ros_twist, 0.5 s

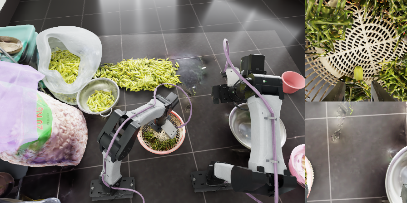R 274 -271 310, 46 0 -89, 1 -100 0, 90. L 260 -7 58, 1 4 -100, -73 69 2, 25. Camera -81 35 892, 52 -2 -86, -7 -100 -2

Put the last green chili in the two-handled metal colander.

right_twist: {linear: {x: 0.000, y: 0.000, z: 0.000}, angular: {x: 0.00, y: 0.00, z: 0.00}}
right_gripper: {position: 0.090}
left_twist: {linear: {x: -0.002, y: 0.003, z: -0.048}, angular: {x: -0.01, y: -0.01, z: 0.01}}
left_gripper: {position: 0.026}
